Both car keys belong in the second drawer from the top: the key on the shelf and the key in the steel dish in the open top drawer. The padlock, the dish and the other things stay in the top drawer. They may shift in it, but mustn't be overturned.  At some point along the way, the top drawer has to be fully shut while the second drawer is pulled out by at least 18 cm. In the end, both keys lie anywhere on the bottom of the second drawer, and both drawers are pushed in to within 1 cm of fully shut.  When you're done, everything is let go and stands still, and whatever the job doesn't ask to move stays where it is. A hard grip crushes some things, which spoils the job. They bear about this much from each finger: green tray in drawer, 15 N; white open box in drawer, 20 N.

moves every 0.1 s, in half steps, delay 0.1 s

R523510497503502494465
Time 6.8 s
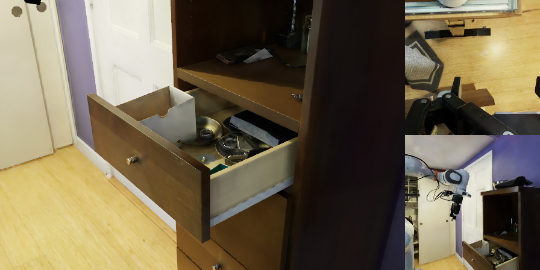C528 R428533419476597492448494585086e353467349

R543520494504504488465
R570534490507506481469
R585542484507508477479
R592546481509508477489
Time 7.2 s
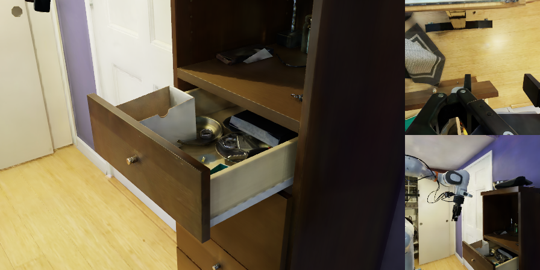C528 R434536419481598494449495586058e353467349

R594546479510508475500
R596546477510506475500
R596546477510506473500
R569534482507504481500
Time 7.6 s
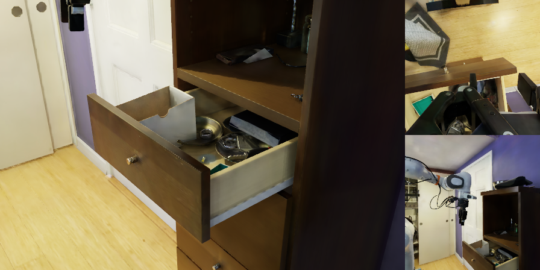C528 R447543418493600500453497588052e353467350

R569534482507504481500
R575534482507504479500
R588540480508506475500
R570532480505504480500
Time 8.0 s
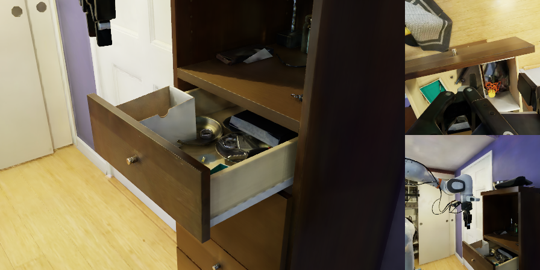C528 R459548416505600505457498590052e354467351

R572534480505504480500
R577536481505504478500
R588540480507504477500
R568532479504504482500
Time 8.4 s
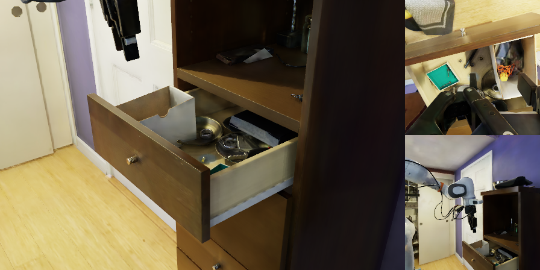C528 R470553415515598508460499591052e356466353

R572534480504504482500
R577534481505504478500
R590540478508504475500
R570534480504504482500
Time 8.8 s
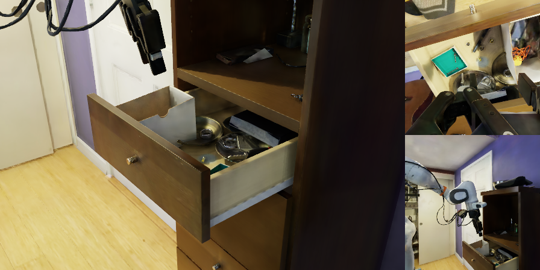C528 R480558414525596511463499593052e360464356

R570538480504504482500
R575538482505504480500
R587542482505504477500
R567536481502502484500
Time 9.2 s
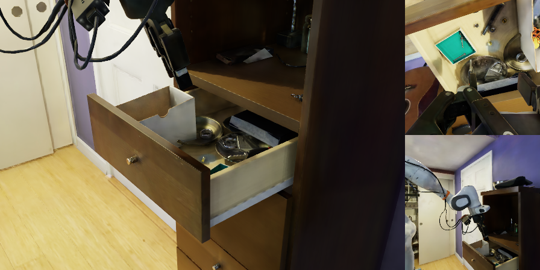C528 R491563412535593514466498594052e367463359

R566546487500502486500
R568552491500502488500
R577560497502502486500
R561550495501502490500
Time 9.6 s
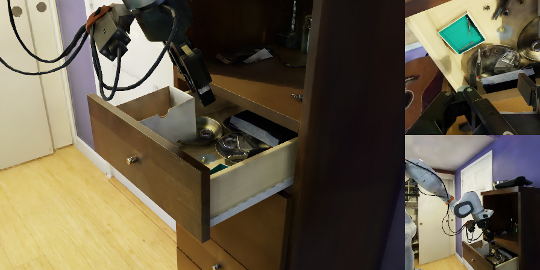C528 R498569412540590515467499594052e375462363

R561554498499502494500
R558552504
R558548506
R553546508
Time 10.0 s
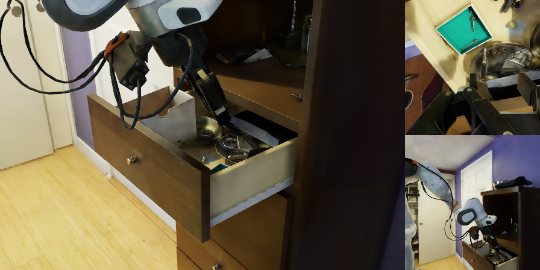C528 R504578412543589515468499595052e385462368

R548538505
R542530504
R538522503
R532518502
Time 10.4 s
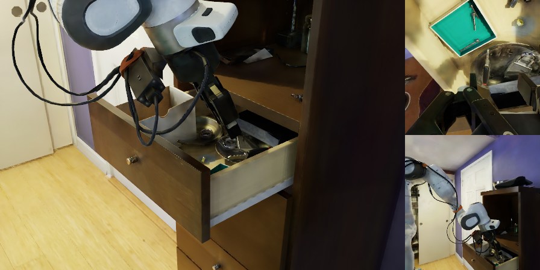C528 R509584414543589515468500595052e394463372

R530514500
R526514500
R526514502
R526514502
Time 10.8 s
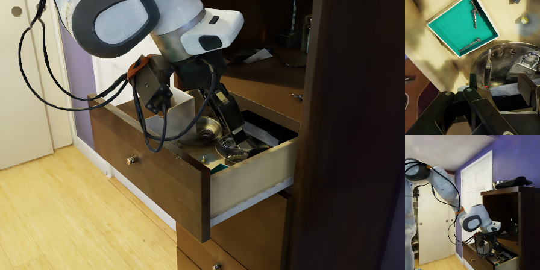C528 R511587414543589515468500595052e397464373

R524510499
R520504499
R516500498
R514496498
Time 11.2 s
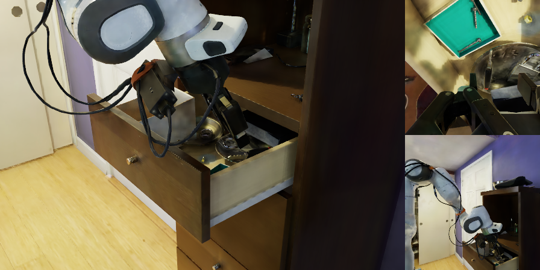C528 R512589415543589514467500595052e400465374

R512496498
R512496498
R512496498
R512496498
R512496498
R511498495
R509498495
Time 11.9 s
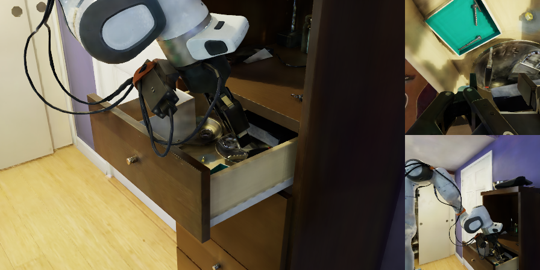C528 R513588415543589515468500595052e400465375

R505500497
hold
hold
hold
R510514503502496498481
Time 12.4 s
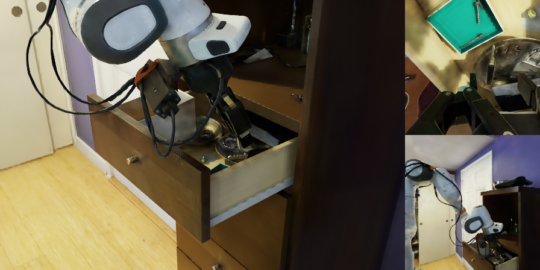C528 R514588415544589514468500595052e401465375

R517526506502492498481
R521536509500490498485
R521540511498490500495
R521536509498492500500
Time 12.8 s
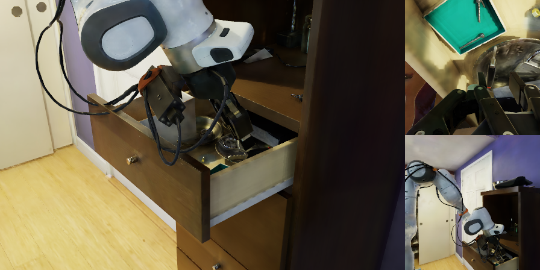C528 R515591415544588517466499594033e403466376

R517526508498494500500
R515520508
R513516508
R511516508
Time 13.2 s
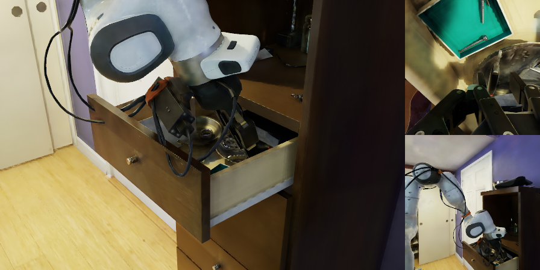C528 R517595416543588517464500593033e408468378

R511516508
R509516505
R507510505
R504506503
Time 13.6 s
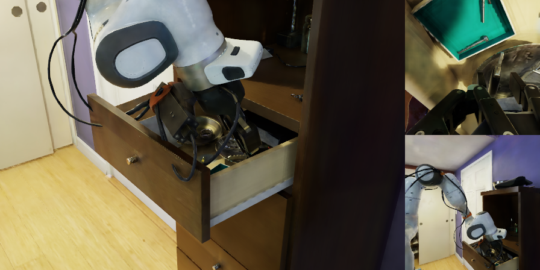C528 R519598417544588517464500593033e411469379

R502504502
R500504502
R498504502
R498504502
R498504502
R498504502
R498504502
R498504502
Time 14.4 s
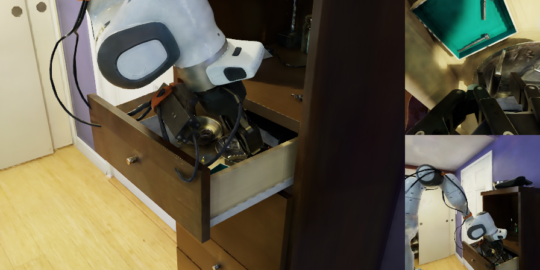C528 R519598417544588517464500593033e411470379

R498504502
R498504502
R498504502
R498504502
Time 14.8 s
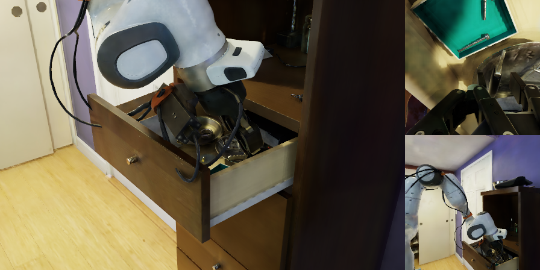C528 R519598417544588517463500593033e412470379

R498504502
R498504502
R498504502
R498504502
R498504502500500502467
R498504502500500502467
R498504502500500502470
R500498500500500500480
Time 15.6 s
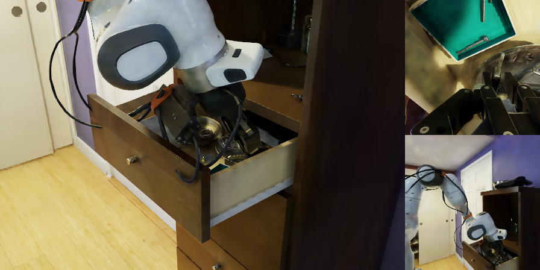C528 R519600417543589517463500593011e412470379

R504490499502500498489
R504490499502500498490
R505490497500500498490
R505490497
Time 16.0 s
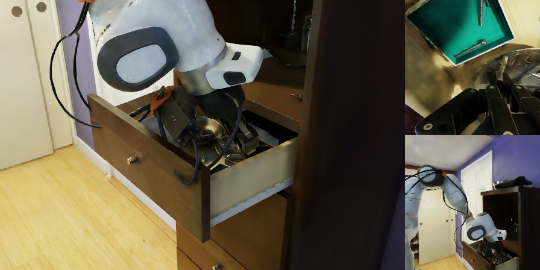C528 R519600417543589518463499593011e412470379

R505490497
R505490497
R505490497
R493468493
R484448488
R460418480
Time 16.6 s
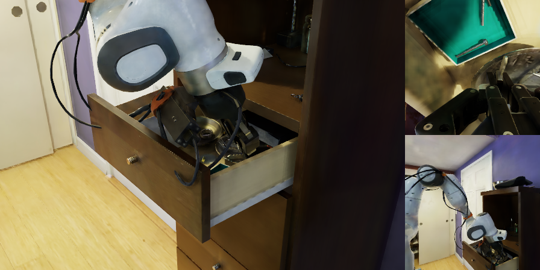C528 R519599417543589517463500593011e411470379

R433396470
R412370465
R400354466
R413384472
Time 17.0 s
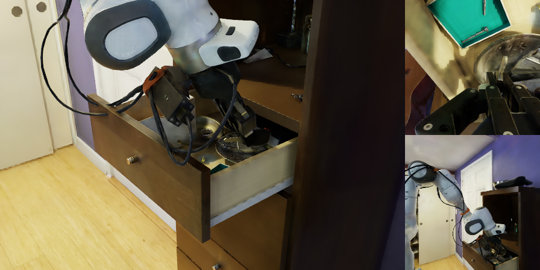C528 R515585414544588518462500593011e399465374

R434380495500506502490
R453378516500508502490
R486404542500510502490
R512428558500510502490
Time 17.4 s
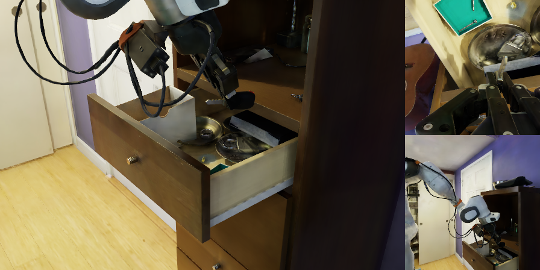C528 R509570416544588518463500593011e385462370

R535456564498510502490
R534480543498508502490
R544498545498508502490
R548508543497508504490
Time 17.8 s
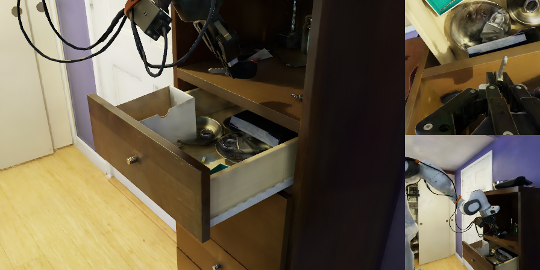C528 R511562426545588518465499594011e385462371

R550508545495508503490
R547506541496508501490
R542508532498506502490
R535510523498506502490
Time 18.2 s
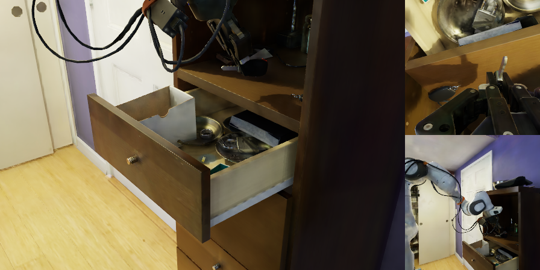C528 R517564433545588516467499594011e392463374

R528510516
R523506511
R517506508
R516506504
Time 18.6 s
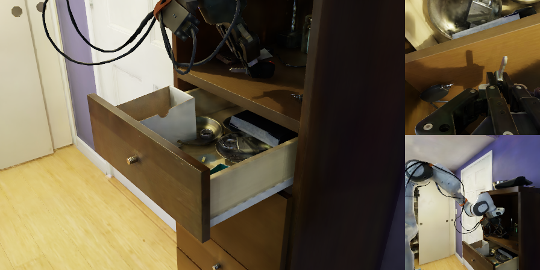C528 R520566437544588516468499595011e398465376

R514508504
R514508504
R512506504
R510502501
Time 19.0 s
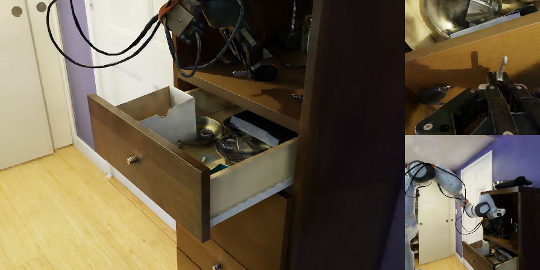C528 R522568438544589515468499595011e400465377

R508496499
R506494499
R504492499
R504492499
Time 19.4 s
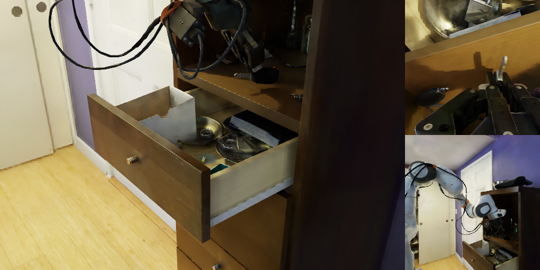C528 R522569438543589515468499595011e401466377

R505492497
R505492497
R505492497
R505492497
R503494496
R503494496
R500496498
hold
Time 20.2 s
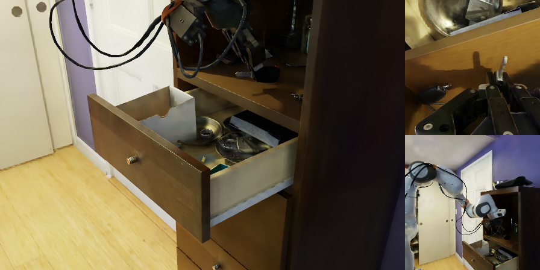C528 R523569438544588515469500595011e401466377

hold
hold
R501498496
R501498496
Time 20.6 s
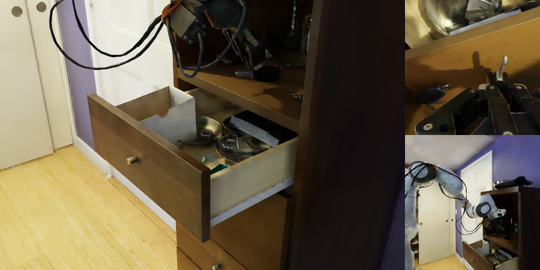C528 R523569438544588515469500595011e401466377

hold
hold
hold
hold
R498500500500500500533
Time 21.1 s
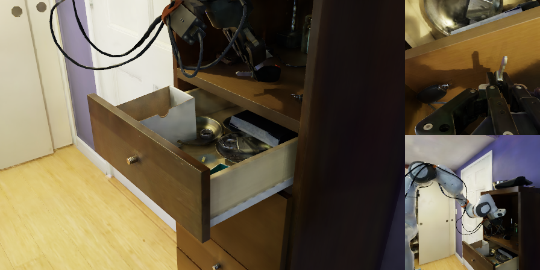C528 R523568438545588515469500595011e401466377

R498500498500500500533
R498500498500500500531
R498500498500500500521
R498500500500500500512
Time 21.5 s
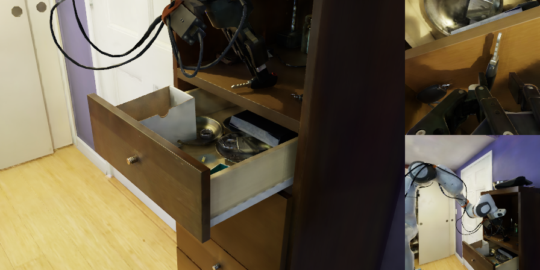C528 R523568438545588515469500595040e401466377

hold
hold
hold
hold
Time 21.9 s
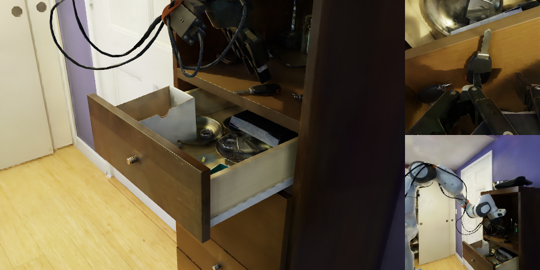C528 R523568438545588515469500595043e401466377

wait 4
R479482489
R462466481
R437464463497496506500
R414468450495492509500
R399474441494488513500
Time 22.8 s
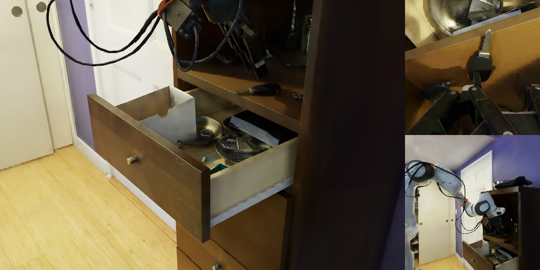C528 R519565435543589514469500595043e396464375

R394486437492486513500
R392494434492484515500
R392502434492484515500
R413502447496486514500
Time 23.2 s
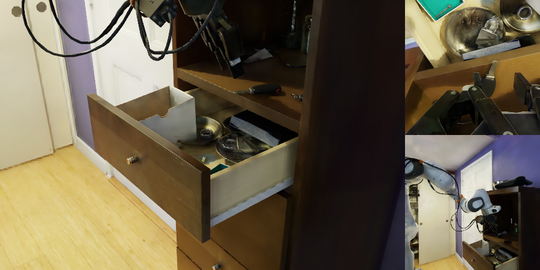C528 R508563428537592511464503593043e386462372

R412502451496486514500
R410502453496484516500
R402504450496482516500
R417502462498484514500
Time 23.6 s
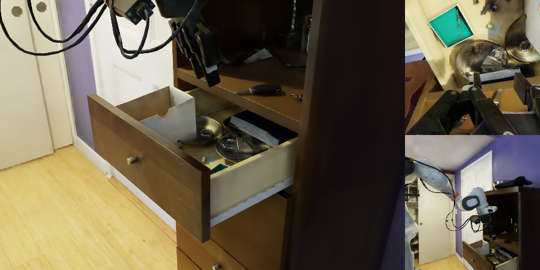C528 R496565419528596508458505591043e376462368

R415500460498484514500
R411502459498484514500
R403504454498482516500
R418502464500484512500
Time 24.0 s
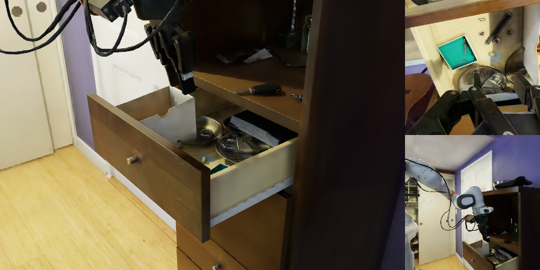C528 R485565411521598504453506588043e368462365

R416500464502484512500
R412502463502482514500
R405504458500482516500
R420502468502484512500
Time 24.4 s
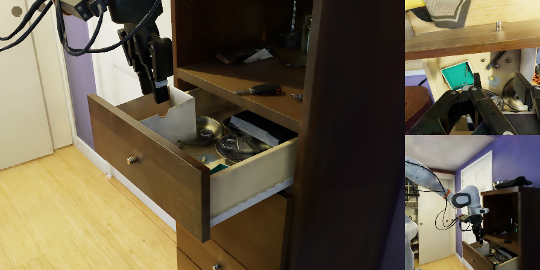C528 R476566405514599502448506585043e361463362

R425522473503484510500
R429542476503484508500
R427562474503484510500
R444550482503486507500
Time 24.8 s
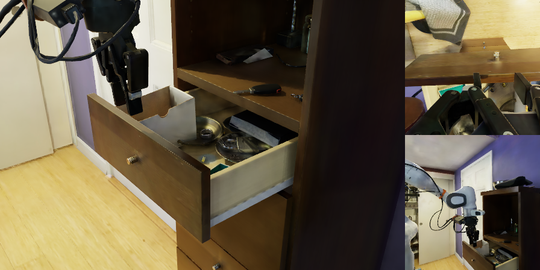C528 R467569399508600500443505582043e355465359

R469558494506490501500
R489568507507492495500
R498570512507492495500
R507562519507494495500
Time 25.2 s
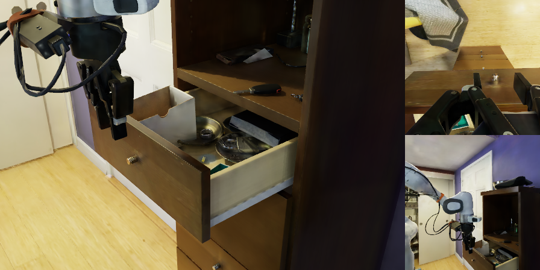C528 R461579397507600500441504581043e355465358

R521550525507494495500
R532532531507494495500
R535520535507494497500
R545510541507496497500
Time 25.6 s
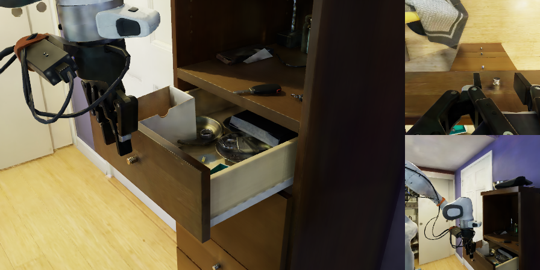C528 R463585399509600501440504580043e360464360

R554504548507496495500
R568502560509498493500
R579504570510498489500
R568504562509498491500
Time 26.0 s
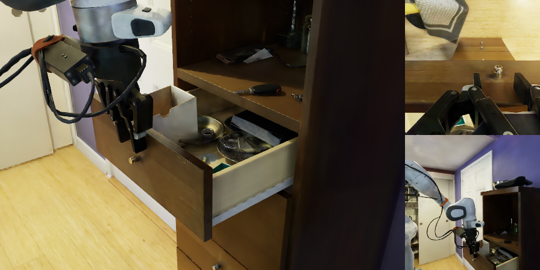C528 R470585403512599503439505579043e367463362

R575504567512500490500
R579502572512500488500
R575502569512500488500
R582502574512500488500
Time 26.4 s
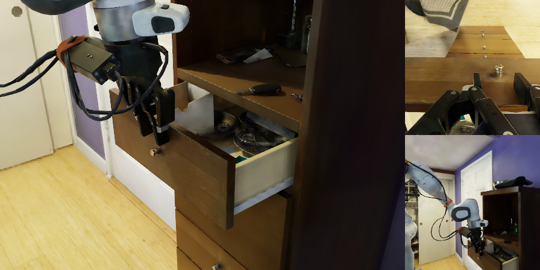C528 R479585410517598506439506579043e375462366

R588502579512500486500
R582500574512500488500
R586500579514500486500
R586500579512500486500
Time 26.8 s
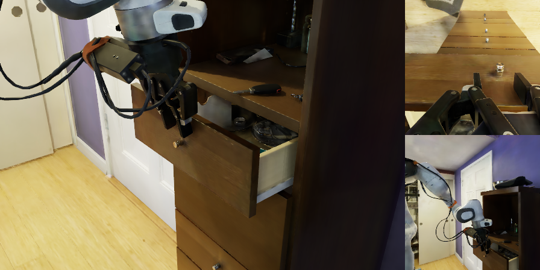C528 R488586417522597509439507579043e383462370

R582500574512500486500
R575500569512500488500
R568500562510500489500
R557500555510500489500
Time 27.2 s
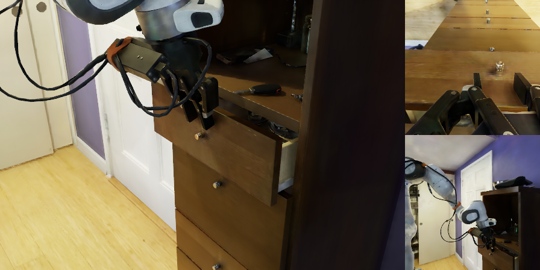C528 R496585424527595512439507579043e390463373

R550500547507500491500
R542500542507500491500
R535500537507500493500
R532500533505500493500
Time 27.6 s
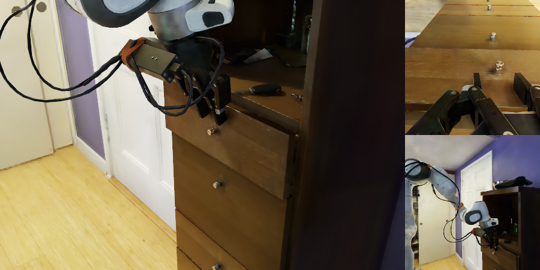C528 R502586428530594514439507579043e395464375

R530500532505500495500
R530500532505500495500
R530500531505498495500
R526500528505498495500
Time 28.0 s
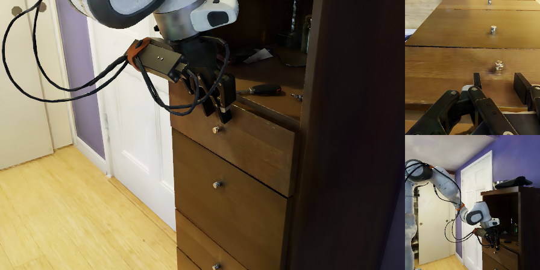C528 R504586430531594515439508579043e397464376

R521500523505500495500
R521498523505500495500
R521498523505500495500
R521498523505500495500
R521498523505500495500
R521498523505500495500
R521498523505500495500
R505500511505500493500
R488502498505500493500
R470522484505498491500
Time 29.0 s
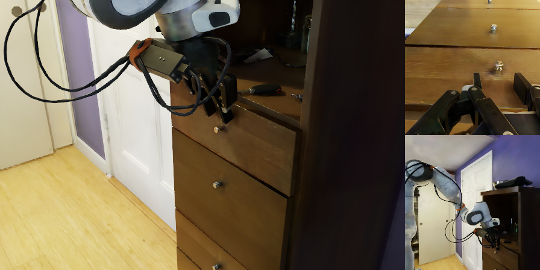C528 R504586430532594515439508579043e397464376

R452538469506498489500
R446540464505498491500
R458556470505498491500
R475566478503498490500
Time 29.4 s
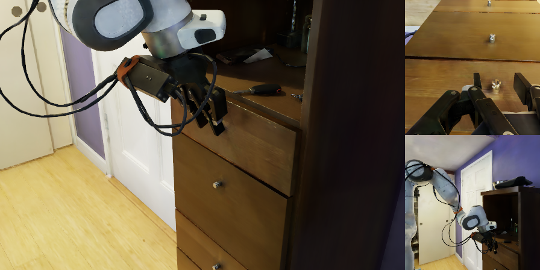C528 R499593428535592517439508579043e398465376

R490576486503498492500
R499592492503498492500
R504602499503500492500
R508604503503500492500
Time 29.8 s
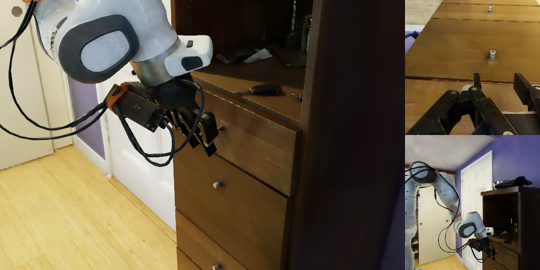C528 R497602426537591519439509579043e403467379

R515598510503500494500
R524586516
R532570517
R536556517501500494500
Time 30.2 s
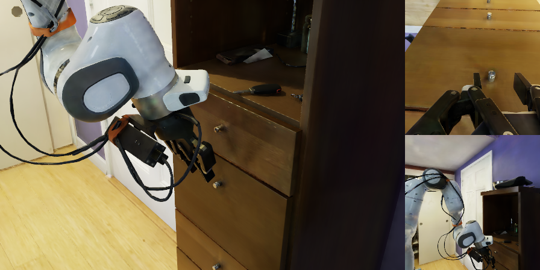C528 R497616427538590520439508579043e414473385

R532542515501500494500
R530532514
R529526512
R527520510
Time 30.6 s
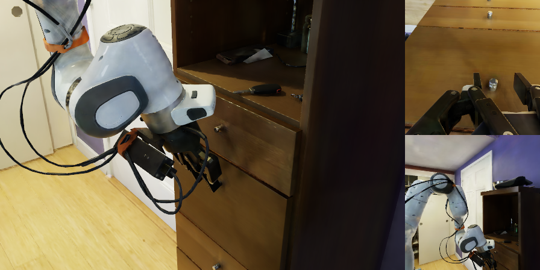C528 R500622429538590520438508578043e421478389

R525518508
R523518507
R523518507
R521516507
